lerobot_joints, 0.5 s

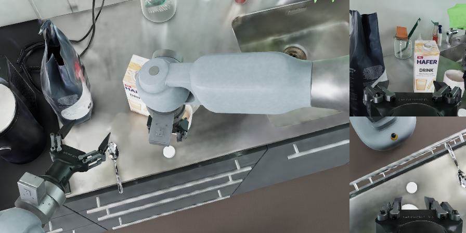R joints -128 -74 89 91 28 1 -71, 455 -33 125, -1 0 -100, 48 88 0, 45. L joints 21 -9 31 -122 -78 13 -2, 526 135 180, 71 -61 -35, -65 -76 0, 91. Camera 167 52 1002, 36 -13 -93, -33 -94 0
{"right_j1.pos": -127.6, "right_j2.pos": -74.1, "right_j3.pos": 89.4, "right_j4.pos": 90.8, "right_j5.pos": 28.4, "right_j6.pos": 1.0, "right_j7.pos": -70.9, "right_grip.pos": 44, "left_j1.pos": 21.0, "left_j2.pos": -9.1, "left_j3.pos": 30.6, "left_j4.pos": -122.1, "left_j5.pos": -78.2, "left_j6.pos": 13.4, "left_j7.pos": -2.2, "left_grip.pos": 89}

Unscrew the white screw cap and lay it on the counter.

{"right_j1.pos": -127.3, "right_j2.pos": -74.0, "right_j3.pos": 89.5, "right_j4.pos": 90.7, "right_j5.pos": 28.5, "right_j6.pos": 1.2, "right_j7.pos": -71.2, "right_grip.pos": 45, "left_j1.pos": 21.0, "left_j2.pos": -9.1, "left_j3.pos": 30.6, "left_j4.pos": -122.1, "left_j5.pos": -78.2, "left_j6.pos": 13.4, "left_j7.pos": -2.2, "left_grip.pos": 90}
